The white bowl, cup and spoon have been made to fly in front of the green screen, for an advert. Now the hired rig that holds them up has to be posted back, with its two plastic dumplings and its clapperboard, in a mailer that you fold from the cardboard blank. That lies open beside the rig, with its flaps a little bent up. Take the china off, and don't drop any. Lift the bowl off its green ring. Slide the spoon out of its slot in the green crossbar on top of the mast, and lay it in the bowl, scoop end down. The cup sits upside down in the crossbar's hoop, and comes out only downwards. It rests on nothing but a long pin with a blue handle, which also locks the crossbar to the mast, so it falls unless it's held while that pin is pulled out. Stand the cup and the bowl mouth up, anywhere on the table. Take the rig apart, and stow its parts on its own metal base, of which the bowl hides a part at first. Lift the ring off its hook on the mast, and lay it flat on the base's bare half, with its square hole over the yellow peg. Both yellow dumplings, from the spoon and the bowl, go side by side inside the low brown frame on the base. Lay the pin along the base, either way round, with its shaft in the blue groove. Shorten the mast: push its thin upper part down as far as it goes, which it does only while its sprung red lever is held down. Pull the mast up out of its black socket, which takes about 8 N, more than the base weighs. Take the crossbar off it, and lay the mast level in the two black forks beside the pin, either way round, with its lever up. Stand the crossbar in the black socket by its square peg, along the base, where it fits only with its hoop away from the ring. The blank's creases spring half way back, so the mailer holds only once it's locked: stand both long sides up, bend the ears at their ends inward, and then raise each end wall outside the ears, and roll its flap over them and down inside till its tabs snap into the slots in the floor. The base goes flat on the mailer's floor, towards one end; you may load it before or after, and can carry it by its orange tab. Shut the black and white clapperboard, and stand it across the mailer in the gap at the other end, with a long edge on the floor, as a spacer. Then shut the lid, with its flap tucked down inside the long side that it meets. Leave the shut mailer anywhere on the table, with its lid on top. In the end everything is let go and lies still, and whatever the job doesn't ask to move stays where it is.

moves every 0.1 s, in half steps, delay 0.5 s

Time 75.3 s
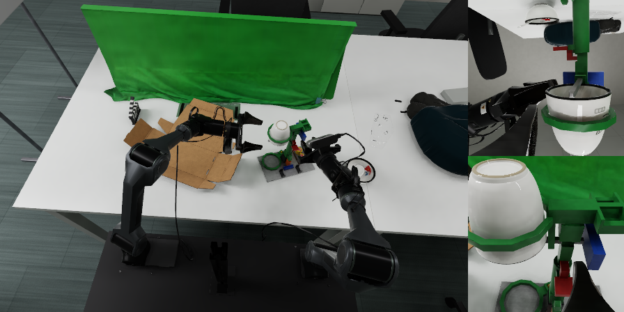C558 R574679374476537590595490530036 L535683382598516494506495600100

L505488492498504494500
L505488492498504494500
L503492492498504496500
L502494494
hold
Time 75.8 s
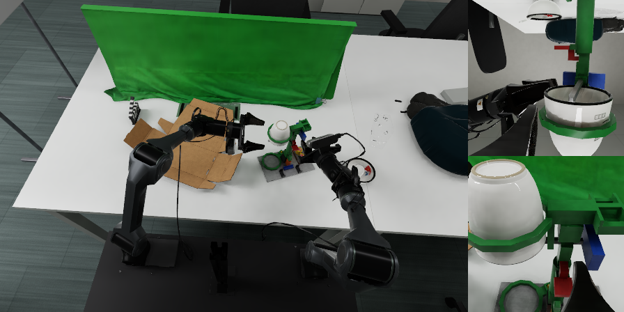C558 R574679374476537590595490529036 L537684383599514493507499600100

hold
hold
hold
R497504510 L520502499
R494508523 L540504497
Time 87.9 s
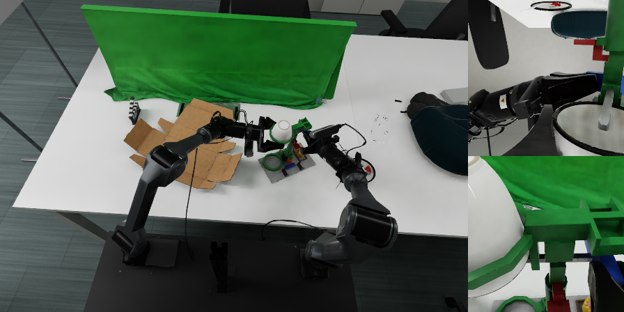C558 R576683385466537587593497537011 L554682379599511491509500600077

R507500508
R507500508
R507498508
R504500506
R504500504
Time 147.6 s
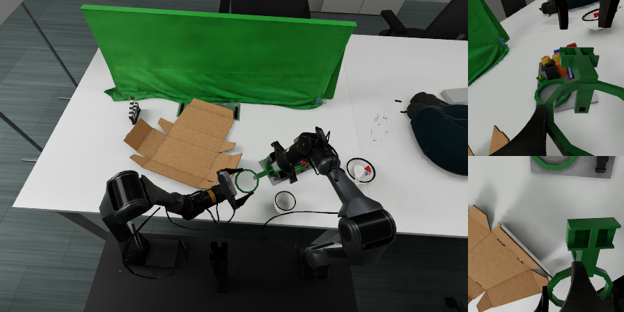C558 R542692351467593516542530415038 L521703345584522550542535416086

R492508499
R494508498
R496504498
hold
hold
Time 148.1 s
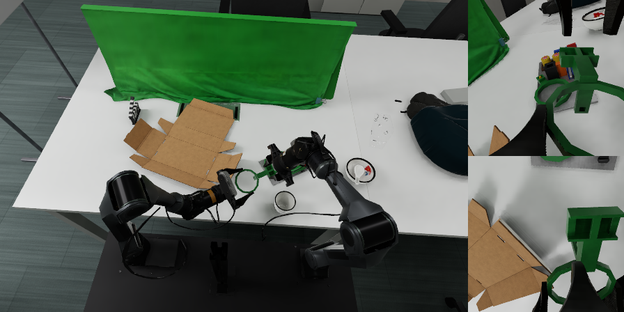C558 R540694350466592518542532415038 L521703345584522550542535416086

hold
hold
hold
hold
hold
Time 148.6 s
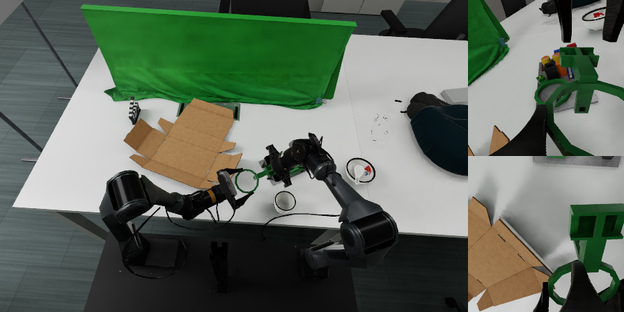C558 R539695350466592519542533415038 L521703345584522550542535416086

hold
R494512502504500500500
R488522505
R486526507506500500500
R490520507
R492520507
R494520506
R494522506
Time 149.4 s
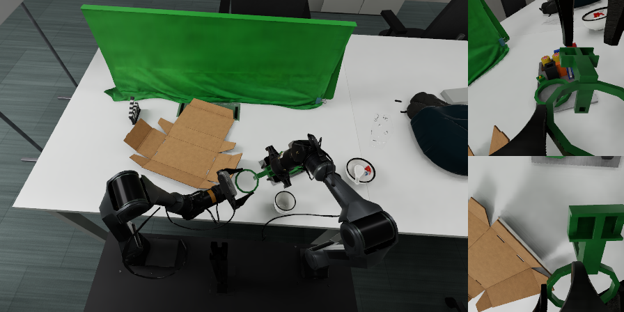C558 R538697350466592520543533416038 L521703345583522550542535416086

R494522506
R492522505
R492520505
R494514502
R496510500
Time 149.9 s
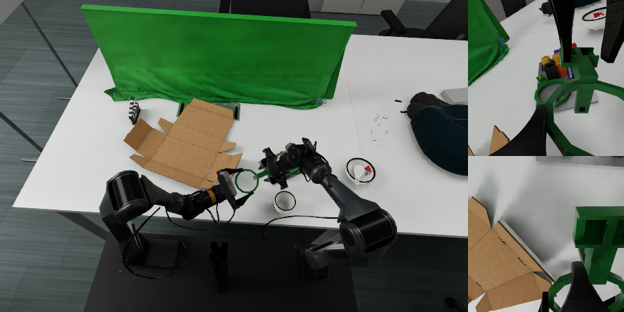C558 R536700351466592522542536417038 L521703345583522550542535416086

R498506500
R498506500
R498504500498502500492
R498504500498502500492
R498504500498500500485
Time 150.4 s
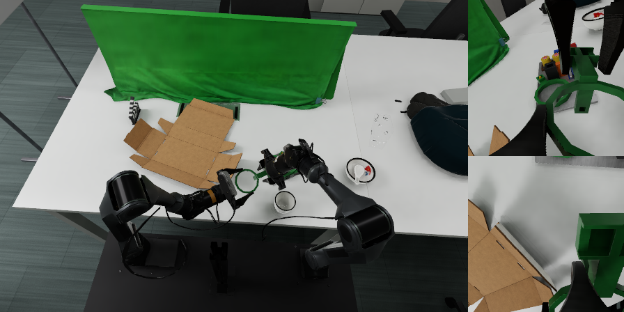C558 R536703352467592522543535417038 L521703345583522550542535416086

R498502500498500500485
R498502500500500500485
R500500500500500500488
R500500500500500500489
R500500500500500500493
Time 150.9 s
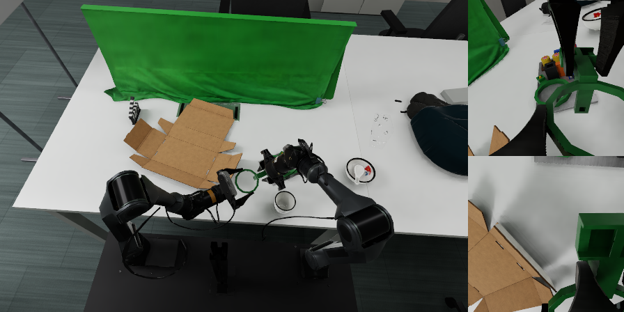C558 R536703352467592522542535416026 L521703345583522550542535416086

R500500500500500500493
R500500500500500500493
hold
hold
hold
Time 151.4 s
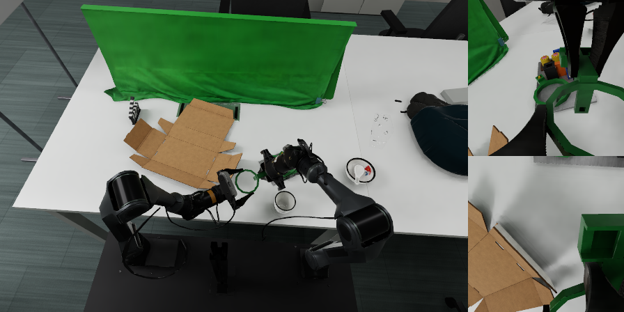C558 R535703352467592522542535416018 L522703345584522550541535416086

L500500500500498500515
L500500500500500500515
L500500502500500500510
hold
hold
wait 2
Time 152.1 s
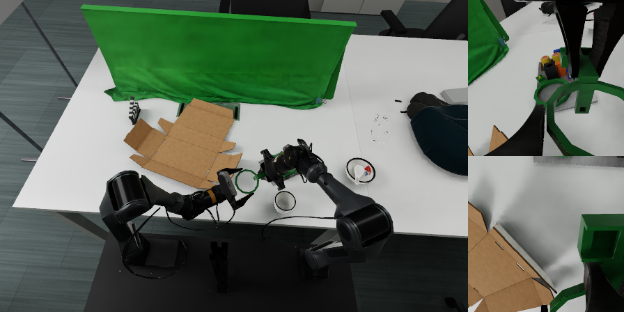C558 R535703352467592521542535416018 L521703345583522551542535416099

hold
L477496486
L454490471
L441488490494492504500
L441486518490486507500
R501496508504488498490 L449494550485478511500
R503492516508478493490 L449504572479474515500
R503492516509472489490 L457508573481474513500
R509494511509464485490 L450512582479470515500
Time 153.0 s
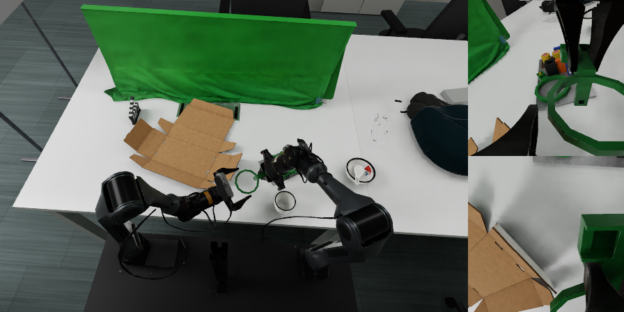C558 R535703352467592521542535416018 L516702343583523551542535416099

R514502503505456480490 L438518591477466518500
R517508491500454478490 L432522587477466518500
R525516480498448472490 L418528590473464520492
R530522474496444466490 L406530595471462520492
R528526468492448468490 L418516586477464516485
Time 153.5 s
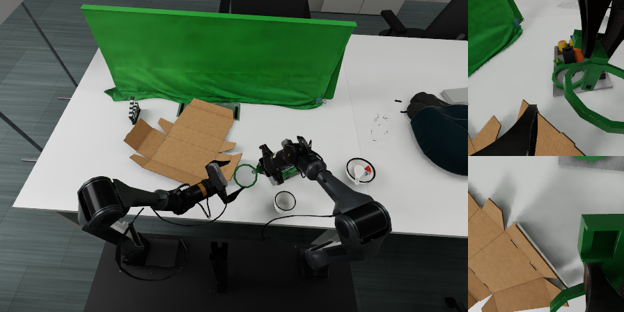C558 R534700359465589529545543422018 L511699351576532556549529418100

R519516483496454474490 L433500573479470510485
R513496515509460483490 L442502558477476510485
R510490521511468487490 L449504546479480510485
R512490523511466485490 L445506542477478510485
R516492525511466483490 L437512542475478512490
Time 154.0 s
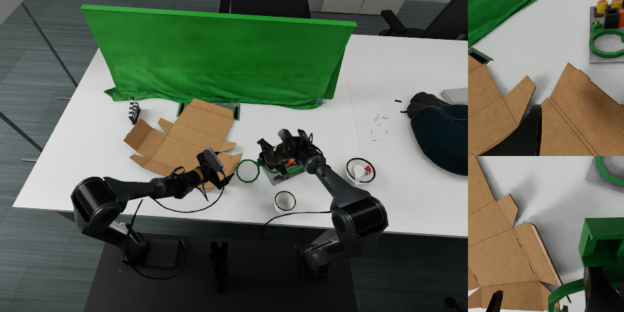C558 R536701359470592523569538438018 L498704368558551564562523425088

R516492523509470485490 L446512536477480510500
R518494523511468485490 L440518532475480510500
R520492525511466485490 L434520533471478510500
R517494521509472487490 L444518526474482508500
R518494523509470485490 L441518522472480508500
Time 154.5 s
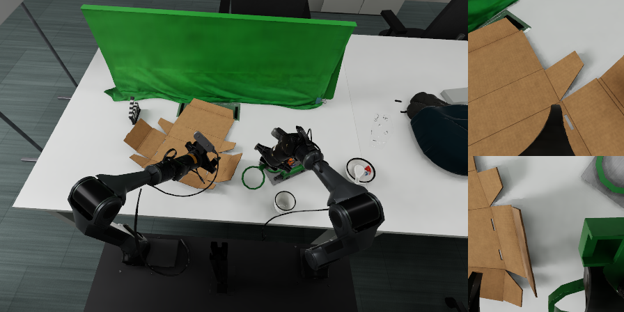C558 R537700362473594522585534459018 L487704378544563564572518433061

R520494523511466483490 L433522523468478508500
R517494521509470485490 L445518518472482508500
R519494521509468485490 L439520514470482508500
R522494523509464483490 L431522513468480508500
R519494519507472485490 L445518510474484506500
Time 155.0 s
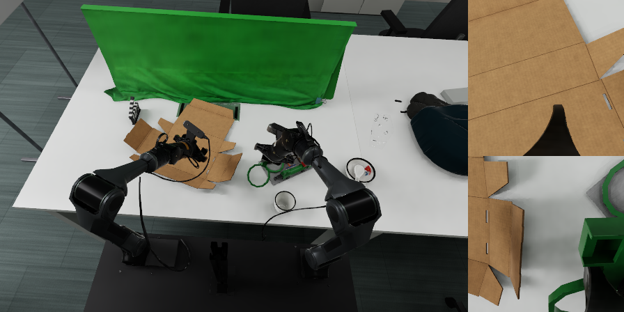C558 R539700366475594523593529480018 L475706385531575558580512441061

R521494521509470485490 L438520506470482506500
R524496522509466483490 L430522507466480506500
R519496519507472485490 L446518502474484504500
R521496519507468483490 L452530497476486504500
R523496520509464481490 L458542497478488504500
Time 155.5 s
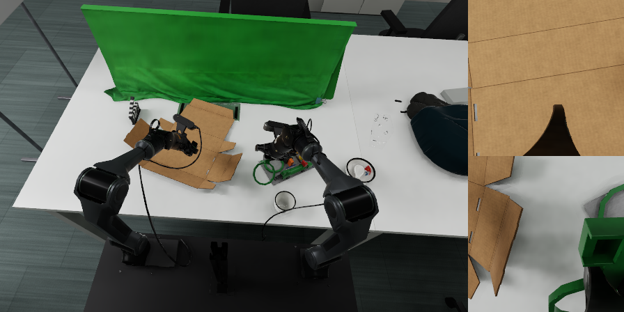C558 R541699369479595523598521503018 L462709389520586547587506452061

R528496522509458479490 L470566498482490501500
R528496522509456479490 L480580497488494501500
R523496516507468485490 L492562497494498500500
R523496516507468483490 L500536496
R525498518507464481490 L502514496
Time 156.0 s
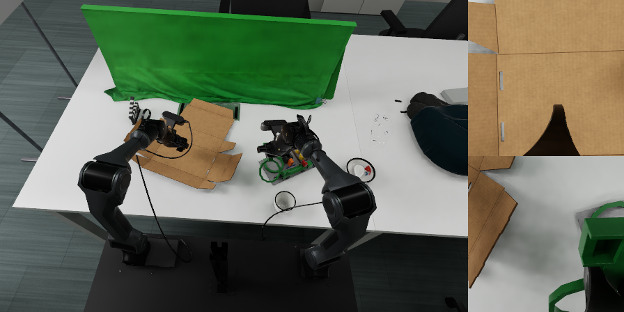C558 R544700372482596524596511525018 L452714391513593534592501461061

R529498520509458479490 L502506496
R531500520506456477490 L502506496
R531500518506454477490 L502508494
R531500518506454477490 L502506496
R531500516506454477490 L500506496
